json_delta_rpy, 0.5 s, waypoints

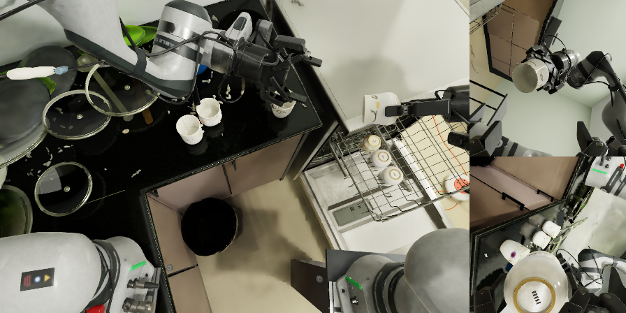R 379 -297 175, 2 95 -33, -50 29 82, 72. L 410 -129 223, -33 -94 -2, 37 -15 91, 89. Camera 66 -2 718, 32 6 -94, 7 -100 -4

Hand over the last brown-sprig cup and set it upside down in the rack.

{"right": {"position": {"x": -29.2, "y": -152.5, "z": -80.0}, "rotation": {"roll": -39.1, "pitch": 6.0, "yaw": -2.0}, "grip": 0.36}, "left": {"position": {"x": 8.9, "y": 15.7, "z": -25.0}, "rotation": {"roll": 29.5, "pitch": -28.6, "yaw": -22.5}}}
